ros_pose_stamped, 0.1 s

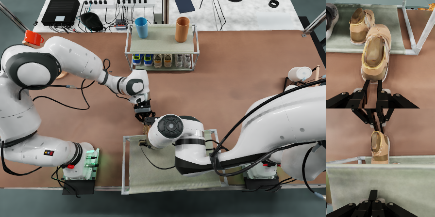R 32 90 203, -2 26 -97, 5 -96 -26, 0. L 176 135 28, -73 -5 -68, -7 100 1, 16. Camera -50 18 932, 35 1 -94, -1 -100 -1
right_pose: {position: {x: 0.0321, y: 0.0902, z: 0.2034}, orientation: {x: -0.991, y: -0.026, z: 0.009, w: 0.131}}
right_gripper: {position: 0.0000}
left_pose: {position: {x: 0.1757, y: 0.1355, z: 0.0285}, orientation: {x: 0.034, y: -0.916, z: 0.012, w: 0.400}}
left_gripper: {position: 0.0162}

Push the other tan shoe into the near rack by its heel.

right_pose: {position: {x: 0.0349, y: 0.0870, z: 0.1875}, orientation: {x: -0.992, y: -0.029, z: 0.007, w: 0.126}}
left_pose: {position: {x: 0.1580, y: 0.1355, z: 0.0374}, orientation: {x: 0.034, y: -0.915, z: 0.012, w: 0.403}}
left_gripper: {position: 0.0160}
